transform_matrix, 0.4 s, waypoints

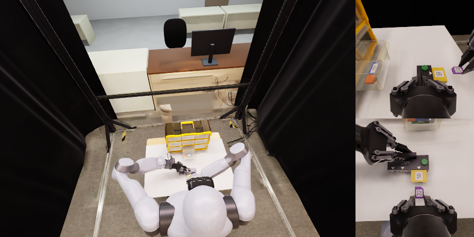R 287 -35 55, 25 1 -97, -2 -100 -1, 23. L 408 -16 47, -2 -77 -64, -100 2 0, 13. Camera -80 74 1383, 63 -3 -78, -9 -100 -3
right matrix: 0.969 -0.021 0.247 0.287 -0.024 -1.000 0.009 -0.035 0.247 -0.014 -0.969 0.055; gripper: 0.023
left matrix: -0.014 -1.000 -0.018 0.408 -0.643 0.023 -0.766 -0.016 0.766 0.001 -0.643 0.047; gripper: 0.013

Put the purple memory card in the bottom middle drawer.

right matrix: 0.979 -0.015 0.203 0.435 -0.015 -1.000 0.002 -0.033 0.203 -0.005 -0.979 0.119; gripper: 0.017
left gripper: 0.002
